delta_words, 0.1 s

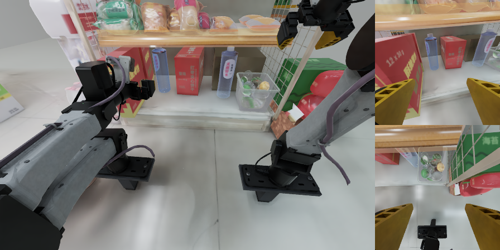R 338 103 470, 6 88 47, 99 -1 -11, 94. L -191 220 503, 26 10 96, 96 4 -26, 94. Camera 422, -2 66 75, 100 2 0

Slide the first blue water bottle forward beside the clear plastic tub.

R right 0 L right 19 down 16 away 24 tipnear 2 tipright 2 open 1
